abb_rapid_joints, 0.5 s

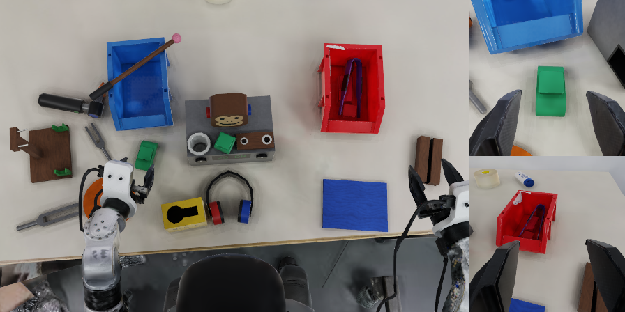R joints 17 -51 -55 -20 59 39 30, 259 -326 183, 95 17 -26, 17 -99 -2, 52. L joints -10 23 17 -35 -16 63 -18, 308 185 53, 83 -22 -51, -25 -97 1, 53. Camera 89 -1 922, 26 0 -97, -2 -100 0
T_ROB_R: MoveAbsJ [16.6,-51.3,-54.7,-19.9,59.0,38.9,30.4], vmax, fine, tool0;
T_ROB_R: g_MoveTo 51.7;
T_ROB_L: MoveAbsJ [-10.1,23.2,17.0,-35.0,-16.2,62.8,-17.9], vmax, fine, tool0;
T_ROB_L: g_MoveTo 52.6;

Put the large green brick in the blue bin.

T_ROB_R: MoveAbsJ [16.8,-51.2,-54.8,-19.7,58.9,38.8,30.4], vmax, fine, tool0;
T_ROB_R: g_MoveTo 52.2;
T_ROB_L: MoveAbsJ [-11.4,21.7,14.1,-26.7,-13.6,54.8,-17.8], vmax, fine, tool0;
T_ROB_L: g_MoveTo 53.6;
